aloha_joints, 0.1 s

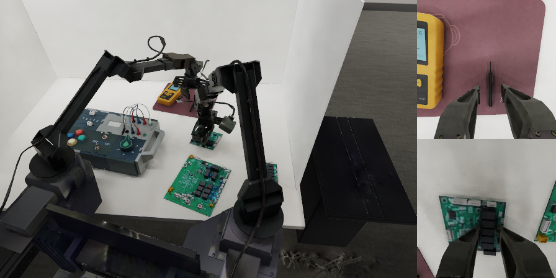R joints 35 37 9 -2 45 132, 355 -46 18, -1 -1 -100, -100 9 1, 22. L joints -23 58 -41 4 64 -27, 559 71 40, 16 1 -99, 1 -100 -1, 31. Camera -368 -282 819, 66 20 -72, 29 -96 0
[-0.402, 1.013, -0.708, 0.077, 1.112, -0.466, 0.46, 0.603, 0.644, 0.164, -0.040, 0.777, 2.302, 0.32]

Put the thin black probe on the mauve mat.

[-0.402, 1.013, -0.708, 0.077, 1.112, -0.466, 0.46, 0.604, 0.652, 0.153, -0.041, 0.779, 2.303, 0.10]
